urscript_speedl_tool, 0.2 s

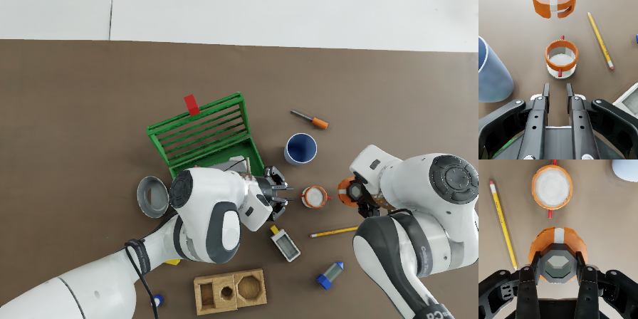R 307 761 41, 0 100 0, -3 0 100, 43. L 146 806 35, 70 72 0, -1 2 -100, 23. Camera 875, 2 99 15, 100 -2 0

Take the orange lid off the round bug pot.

speedl(in_tool([-0.102, 0.009, 0.032, 0.00, 0.00, 0.00]), a=5) # right
rq_move(248) # right
speedl(in_tool([0.000, -0.001, -0.002, 0.02, -0.02, 0.00]), a=5) # left
rq_move(185) # left
